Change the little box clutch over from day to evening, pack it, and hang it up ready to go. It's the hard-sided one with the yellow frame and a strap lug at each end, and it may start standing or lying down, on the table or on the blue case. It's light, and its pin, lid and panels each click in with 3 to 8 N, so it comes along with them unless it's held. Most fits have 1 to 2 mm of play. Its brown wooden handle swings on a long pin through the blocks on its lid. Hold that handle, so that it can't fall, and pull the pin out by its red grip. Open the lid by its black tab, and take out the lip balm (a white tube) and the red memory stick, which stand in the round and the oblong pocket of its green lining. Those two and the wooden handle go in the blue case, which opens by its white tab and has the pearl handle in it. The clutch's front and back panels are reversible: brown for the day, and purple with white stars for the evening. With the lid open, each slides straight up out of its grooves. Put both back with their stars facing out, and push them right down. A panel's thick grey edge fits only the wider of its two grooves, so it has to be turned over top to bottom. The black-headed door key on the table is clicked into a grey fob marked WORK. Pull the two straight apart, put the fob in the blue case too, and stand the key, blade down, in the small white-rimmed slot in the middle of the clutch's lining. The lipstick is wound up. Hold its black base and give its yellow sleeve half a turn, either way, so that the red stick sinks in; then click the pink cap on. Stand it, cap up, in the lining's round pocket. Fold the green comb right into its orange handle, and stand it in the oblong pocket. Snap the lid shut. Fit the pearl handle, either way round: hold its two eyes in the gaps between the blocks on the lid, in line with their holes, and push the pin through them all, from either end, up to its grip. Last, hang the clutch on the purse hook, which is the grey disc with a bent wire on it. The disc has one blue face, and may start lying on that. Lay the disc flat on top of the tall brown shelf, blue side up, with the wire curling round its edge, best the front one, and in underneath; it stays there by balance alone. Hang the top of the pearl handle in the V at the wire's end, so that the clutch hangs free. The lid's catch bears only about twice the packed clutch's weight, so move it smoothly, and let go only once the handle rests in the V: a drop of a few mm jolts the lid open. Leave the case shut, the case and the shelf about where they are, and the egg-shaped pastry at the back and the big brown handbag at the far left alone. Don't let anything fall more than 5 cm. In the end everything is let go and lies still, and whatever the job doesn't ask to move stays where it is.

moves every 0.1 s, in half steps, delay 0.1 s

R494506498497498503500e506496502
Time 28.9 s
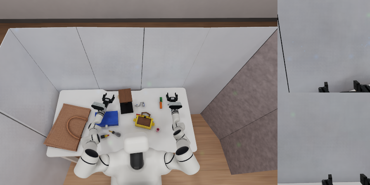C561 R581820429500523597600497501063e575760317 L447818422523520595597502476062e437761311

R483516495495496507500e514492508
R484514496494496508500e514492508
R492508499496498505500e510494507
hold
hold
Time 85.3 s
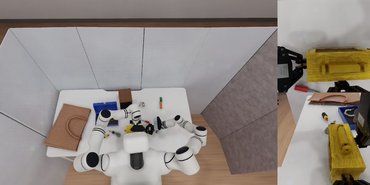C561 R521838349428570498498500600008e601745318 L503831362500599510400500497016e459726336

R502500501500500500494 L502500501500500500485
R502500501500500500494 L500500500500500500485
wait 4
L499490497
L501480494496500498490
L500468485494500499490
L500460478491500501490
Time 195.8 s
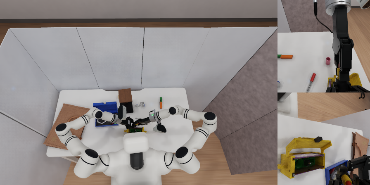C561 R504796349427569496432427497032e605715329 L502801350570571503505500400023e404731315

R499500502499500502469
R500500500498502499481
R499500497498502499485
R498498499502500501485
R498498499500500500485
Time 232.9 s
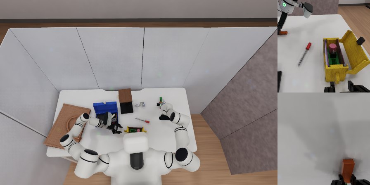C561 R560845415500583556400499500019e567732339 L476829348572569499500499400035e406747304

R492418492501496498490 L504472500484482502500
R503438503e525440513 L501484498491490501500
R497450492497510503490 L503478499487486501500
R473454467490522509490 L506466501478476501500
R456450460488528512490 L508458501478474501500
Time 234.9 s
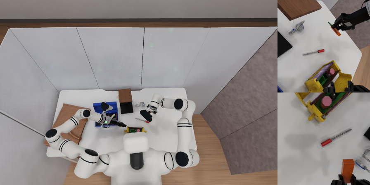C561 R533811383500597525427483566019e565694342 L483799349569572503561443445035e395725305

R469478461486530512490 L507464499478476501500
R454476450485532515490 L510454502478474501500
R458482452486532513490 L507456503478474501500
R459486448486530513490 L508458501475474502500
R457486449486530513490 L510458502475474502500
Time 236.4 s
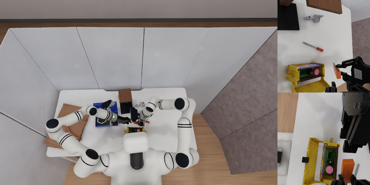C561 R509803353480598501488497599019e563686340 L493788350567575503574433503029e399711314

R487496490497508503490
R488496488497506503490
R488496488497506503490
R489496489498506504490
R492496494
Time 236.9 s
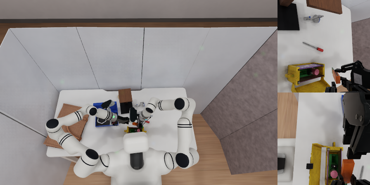C561 R507802350477597499494500600019e563686340 L493788350567575503575433503029e399711314

hold
R498498504
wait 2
L511512500498498499500
L520522500
L521524496496500500500
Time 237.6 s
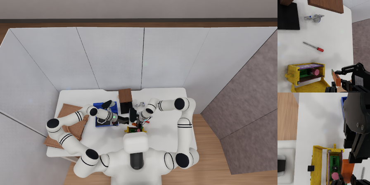C561 R506802350476597499495500600019e563685339 L495790350567575503574433504029e399711315

L518518499
L511510500
L508508501
L509508504
L512510503
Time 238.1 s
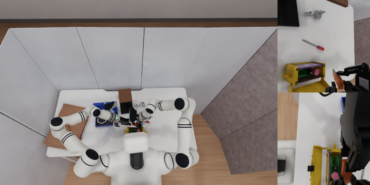C561 R506802350476597499495500600019e563685339 L498794349566575502575434505029e402714318

L512510503
L510512502
L508508501
L504504502
hold
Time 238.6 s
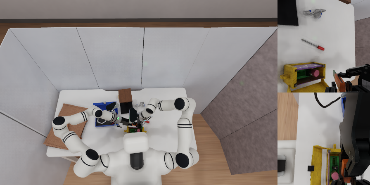C561 R506802350476597499495500600019e563685339 L500796349566575502575434505029e403715319

L501500503500498500471
L502500501500498500471
L500498500500500500483
L500498500500500500489
L500500500500500500489
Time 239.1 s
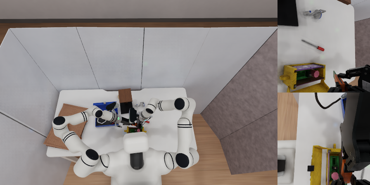C561 R506802350476597499495500600019e563685339 L500796350566575502574434506012e403715319

L500500500500500500489
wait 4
R500500500498500499514
R500500500498500499512
R500502500499502502510
R500502496
R502502496
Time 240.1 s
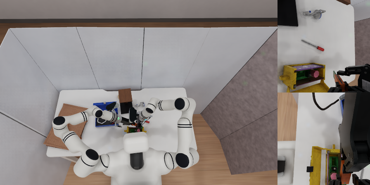C561 R506802350476597499495500600030e564685339 L500796350567575502574433506012e403715319

hold
hold
R508482497499500508500
R516464494499500517500
R519482491499502528470
R515506489498502536470
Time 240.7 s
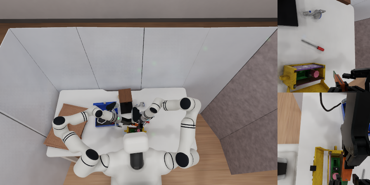C561 R507798349467594498494500600025e572686338 L500796350567575502574433506012e403715319

R519520486494504539482
R520520484492506538500
R525526482491508537500
R525528478491506537500
R524540480489508530500
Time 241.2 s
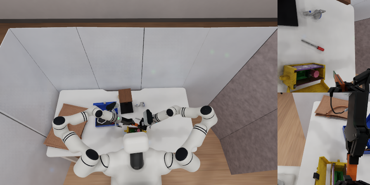C561 R509800346436577496491498600000e600705333 L500796350567575502574433506012e403715319

R516548477487508525500
R500552489492504514500
R492558499494504504500
R491534522
R497518538
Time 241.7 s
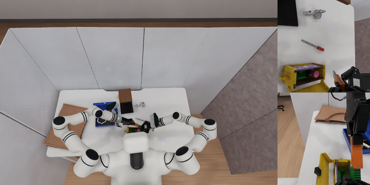C561 R511811345426567494494501600000e608726324 L500796350566575502574434506012e403715319

R495504552
R489496552
R476482546
R470474539
R463464526
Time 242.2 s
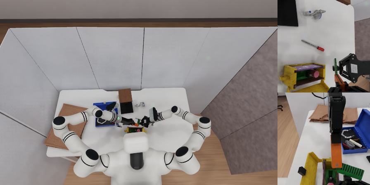C561 R509812356426567495494502600000e602729328 L500796350566575502574434506012e403715319

R461460516
R461460499e487464521
R464460487e493462517
R478472486
R488484488
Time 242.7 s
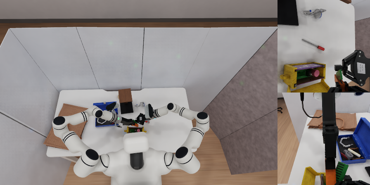C561 R501803357426567495495502600000e599723332 L500796349566575502575434506012e403715319

R495494487
R495494485
R498496490
R500498496
hold
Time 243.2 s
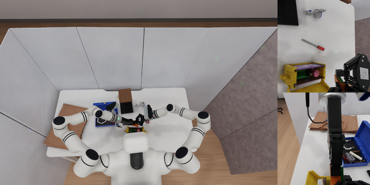C561 R500801355426567495495502600000e600720332 L500796349566575502575434506012e403715319

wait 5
R523488512
R546474526
R553474533
R561490520 L499504497505512504490
R571504502 L498508495508524508490
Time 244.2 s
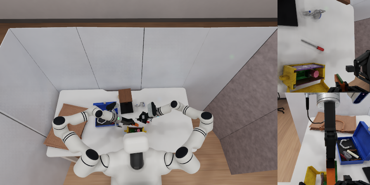C561 R507797358426567494493501600000e603718330 L500796350566575502575434504012e404715320

R562510498 L500506496506520507490
R548526494499508497500 L502506496506518507490
R544542488501508498500 L500508496507522509490
R548552479 L500508496507522509490
R550554480501506498500 L500506496507524509490
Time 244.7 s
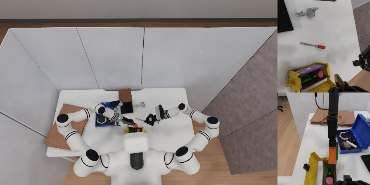C561 R521803355426567496495501600000e610720324 L500798349560580495578440485012e408715323

R547554481499508497500 L498508495507524509490
R545554480499506497500 L500508496508522508490
R545556480501506498500 L500508496508522508490
R544558479501506498500 L498508495507524509490
R539552480499506497500e508522477 L498508495507522509490
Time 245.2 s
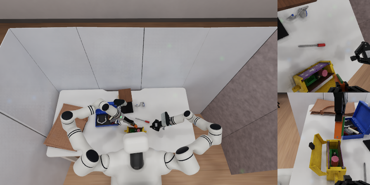C561 R532816349428569499498500600000e614727316 L499800349553584490577447464012e413715328

R505554489498506499524e491528496 L498508495507524509490
R471556501500504500524 L498510495509526510490
R459546504501502503519 L500508496507522509490
R475522502 L498508495509526510490
R493508501 L495510496510532513490
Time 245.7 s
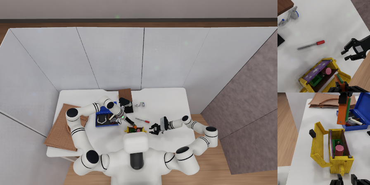C561 R531828347428569500501500600024e612735315 L499802349543589487571457444012e420713332

R500504504 L498510495512534514490
R500502504 L500512496512534514490
R502502505 L498512495512534514490
R503502503 L495510496512532514490
L496510494512534514490
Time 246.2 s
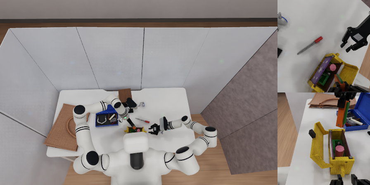C561 R531829347428569500501500600024e611735315 L498804348529595486555472421012e429711336

L497512497512534514490
L498512495512534514490
L495510496512534514490
L495510496512534514490
L496510494512534514490
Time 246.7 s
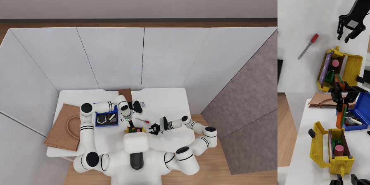C561 R531829347428569501501500600024e611735315 L497807349514599491531487406012e438709338

L497510492512536514490
L496510494512536514490
L498522495510530513490
L498534495508526512490
L498538495504514506490
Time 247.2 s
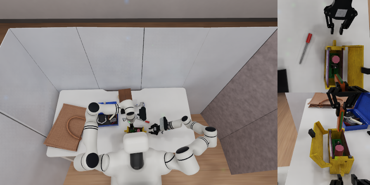C561 R531829347428569501501500600024e611735315 L497811348501600499504499400012e446709339

L499534497
L496530498
L497524497
L497520497
L497518497
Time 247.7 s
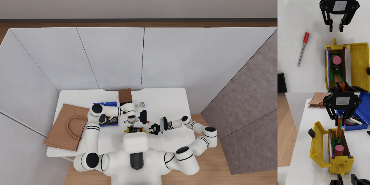C561 R531829347428569501501500600024e611735315 L497818348500600501500501400012e449713339

L497518497
L499516497
L497516497
L496512498
L496506498
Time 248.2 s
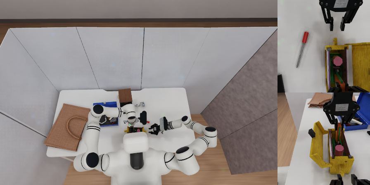C561 R531829347428569501501500600024e611735315 L497821348500600501500501400012e450715339

hold
L497502497
L497502497
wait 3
L501506498501502503490
L503510499500502504490
L502514501
L499516502
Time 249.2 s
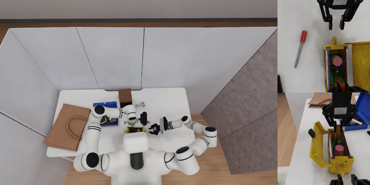C561 R531829347428569501501500600024e611735315 L497823347498600500499500400012e451717338

L497520501
L499522502
L499522502
L500522500
L500518500
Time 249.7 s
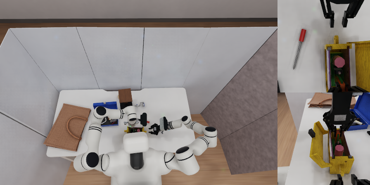C561 R531829347428569501501500600024e611735315 L496828348498600500499500400012e452720338

L500516500
L499514502
L499514502
L499516502
L500510500
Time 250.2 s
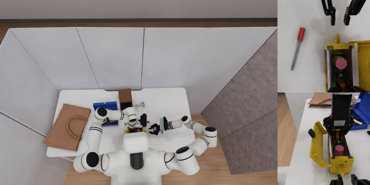C561 R531829347428569501501500600024e611735315 L496832348498600500499500400012e453722337

hold
hold
hold
L501500503500500500514
L501500503500500500509
L500500500500500500507
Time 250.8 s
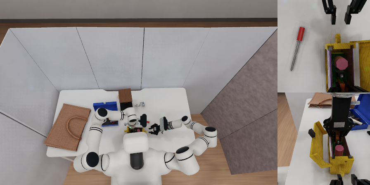C561 R531829347428569501501500600024e611736315 L496833348498600500499500400017e453723337

hold
hold
hold
R482516501 L501470498
R465530500 L503440499
R458534497 L503430503
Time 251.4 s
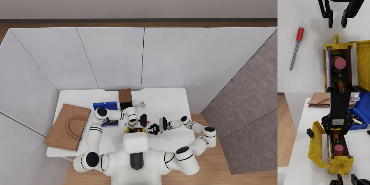C561 R529831347428569501501500600024e610737315 L497830347498600500499500400020e452721338

R461528499 L503440482501500492500
R468528499 L506446461500500485500
R474522500 L503460462500502485500
R486510498 L505470458501502483480
R494502499 L508472445500500480480
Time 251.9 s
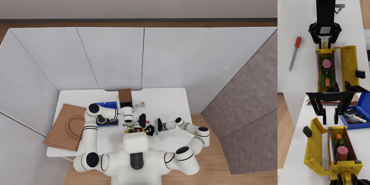C561 R521838347428569501501500600024e604743317 L498817340508600500499500400016e443712338

L509472439500500478490
R500500500500500500476 L510486441501502477500
R500500500500500500476 L509498443499502476500
R498500499498500499487 L503504458498500484500
R498500499500500500494 L500520480499500493500
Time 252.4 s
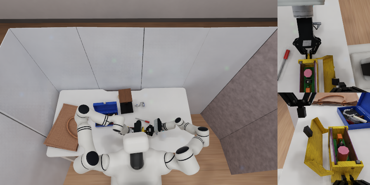C561 R521838347428569501501500600008e604743317 L502813325527596500499501400000e431713336

R500500500500500500494 L502530494500500496500
R500500500500500500494 L502532494498500495500
L502526496
L501520498499498497500
L502516496
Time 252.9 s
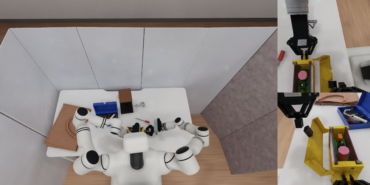C561 R521838347428569501501500600008e603743318 L502819324531595500498500400000e427719334

L501516498499500497500
L501516498
L500516500501498498500
L501512498
L499508497
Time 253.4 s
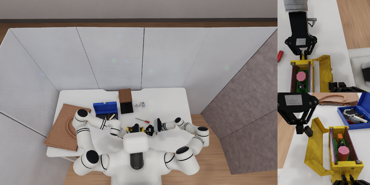C561 R521838347428569501501500600008e603743318 L502822323533594500499500400000e426722333

hold
hold
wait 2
L500492522
L501482544
L502476562
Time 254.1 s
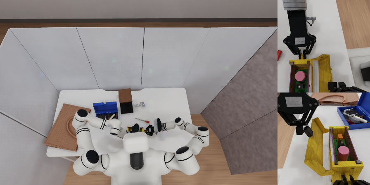C561 R521838347428569501501500600008e603743318 L502822324533594498498499400000e426722333

L502476562
L500480561
L499486563
L501498564
L501506564
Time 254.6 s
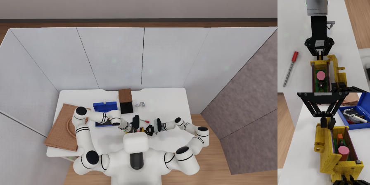C561 R521838347428569501501500600008e603743318 L503818339533594499498500400000e427716335

L500516552
L501520539
L500518526
L499516517
L500516515
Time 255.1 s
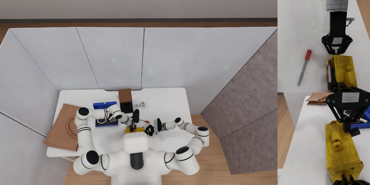C561 R521838347428569501501500600008e603743318 L503822350533594500499501400000e430720335

L499516513
L499510506
L500510504
L500512504
L499510502
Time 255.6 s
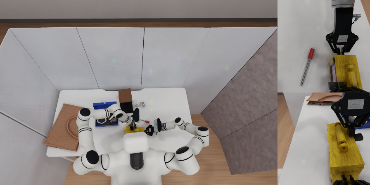C561 R521838347428569501501500600008e603743318 L503825353533594500499501400000e431722335

L499510502
L500510504
L500508504
hold
hold
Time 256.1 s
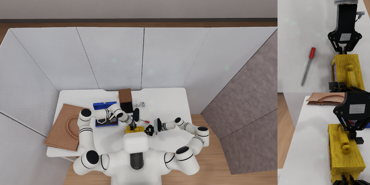C561 R521838347428569501501500600008e603743318 L503827354533594500499500400000e432724335

hold
hold
R500500500500500500518
R500500500500500500518
R500500500500500500514
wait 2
